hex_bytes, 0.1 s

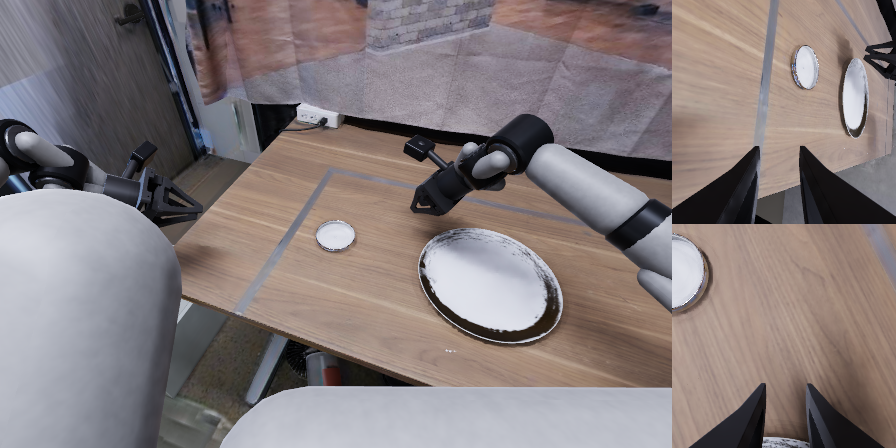R 169 458 500, -39 85 36, 68 0 73, 25. L -254 407 427, 77 57 28, 62 -77 -13, 24. Base. Camera 544, 0 72 70, 100 0 0

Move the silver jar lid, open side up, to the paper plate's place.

85978C8838557E178CB8D800800800800800800BD3800800800
